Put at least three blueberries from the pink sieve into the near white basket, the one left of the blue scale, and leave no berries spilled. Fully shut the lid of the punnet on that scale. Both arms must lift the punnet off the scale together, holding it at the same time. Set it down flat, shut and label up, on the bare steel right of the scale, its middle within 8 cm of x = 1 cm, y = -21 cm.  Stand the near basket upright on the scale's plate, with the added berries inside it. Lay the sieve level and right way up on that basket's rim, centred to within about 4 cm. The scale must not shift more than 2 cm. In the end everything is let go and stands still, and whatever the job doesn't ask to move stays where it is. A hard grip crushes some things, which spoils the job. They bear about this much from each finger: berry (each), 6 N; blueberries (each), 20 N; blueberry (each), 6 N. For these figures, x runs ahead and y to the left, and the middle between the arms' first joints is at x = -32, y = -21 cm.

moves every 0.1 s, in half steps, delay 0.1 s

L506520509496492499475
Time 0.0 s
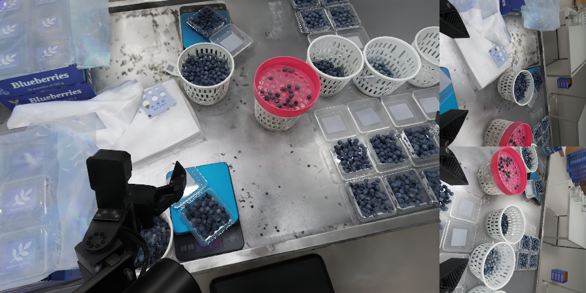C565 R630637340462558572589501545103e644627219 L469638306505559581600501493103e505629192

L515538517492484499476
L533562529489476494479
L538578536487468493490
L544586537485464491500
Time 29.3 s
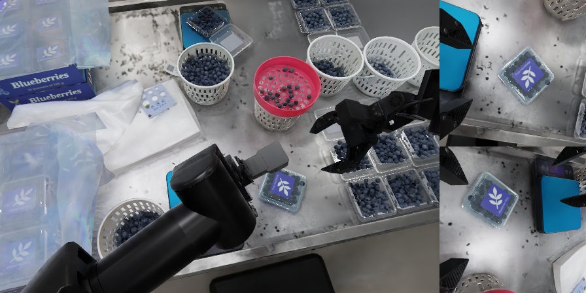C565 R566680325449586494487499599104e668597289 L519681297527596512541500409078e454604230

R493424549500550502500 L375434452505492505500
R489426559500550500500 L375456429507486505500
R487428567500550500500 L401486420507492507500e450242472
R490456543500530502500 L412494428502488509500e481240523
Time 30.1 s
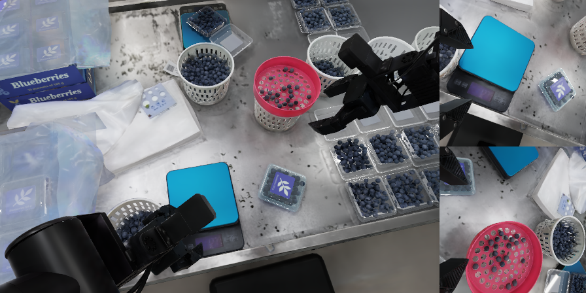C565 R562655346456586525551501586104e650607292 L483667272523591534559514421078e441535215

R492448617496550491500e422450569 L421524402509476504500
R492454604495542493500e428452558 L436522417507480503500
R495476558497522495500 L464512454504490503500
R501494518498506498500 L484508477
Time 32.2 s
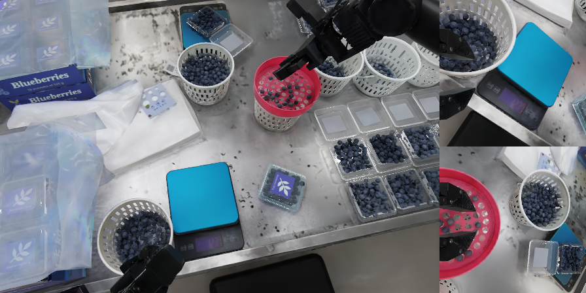C565 R544662382462589526559501581029e624586312 L470684261513589545571523434045e439547209

R481518525500494498500 L504502501
R494504509 L504500501
R498496502
hold
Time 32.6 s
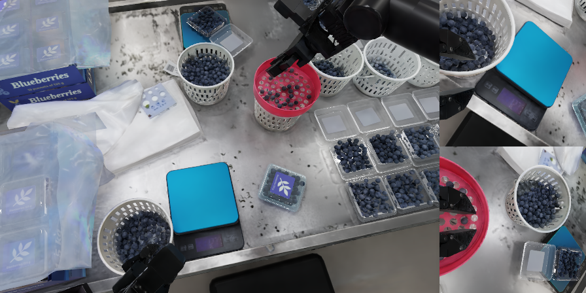C565 R541666386462589525556500583024e615583312 L470685262513588545571523434045e439548209

hold
hold
hold
hold
L502500500500500500460
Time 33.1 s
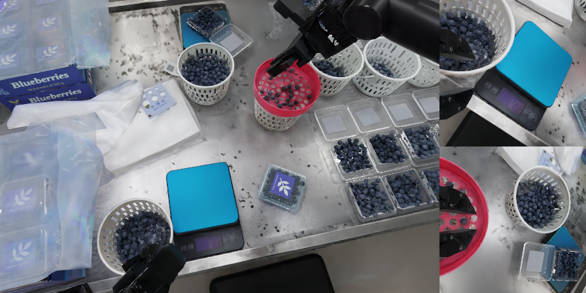C565 R541666386462589525555500583024e615583312 L470685262513588545571523434045e439548209

L502500500500500500460
L500500500500500500464
L498500500500500500483
L498502500500500500491
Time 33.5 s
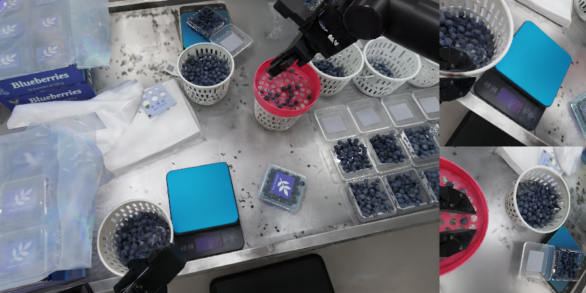C565 R541666386462589525555500583024e615583312 L471685262514588545571523434010e439548209

L498500500500500500491
L498500500500500502491
R498516500 L500496500496502511491
R498530500502498500500 L502492500494502519491
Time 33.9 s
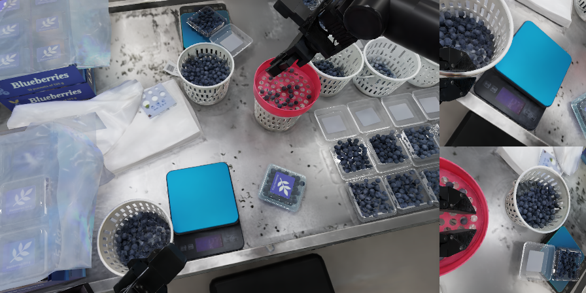C565 R541666387462589525556500583024e615583312 L471685262512589544571523433010e439548209

R496534497 L506472503496500524490
R497528495 L509454506497500524490
R496522497 L514434511499502514490
R498522498 L515424515
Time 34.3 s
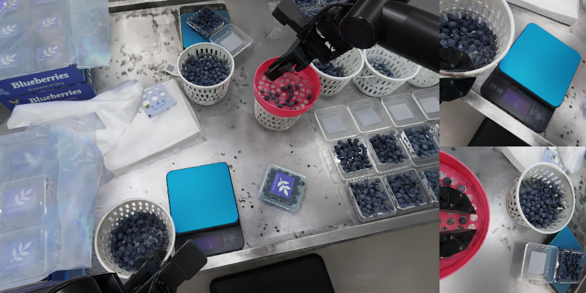C565 R541671387462589526555499583024e614585311 L471681261499592540567531433010e439546210

R498514498 L531440539505502497490
R498506498 L554460559506502491491
R496502497 L581478576507502485491
L592486583507502485491
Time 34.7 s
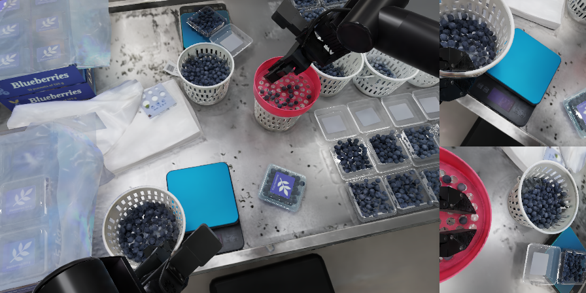C565 R541673387462589526555499583024e613586311 L478671265501592540568529432010e440540211

L600492584507502485491
L604492585509502487491
L603494581509500487491
L601494580509500487490
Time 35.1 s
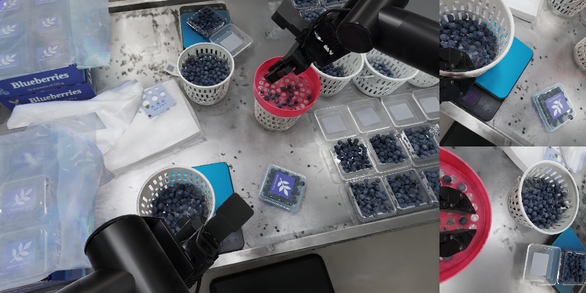C565 R541673386462589526555499584024e613586311 L497671280509591541569524432010e439565211

L576504563508500491491
L554512547507500493491
L524516523
L511516508
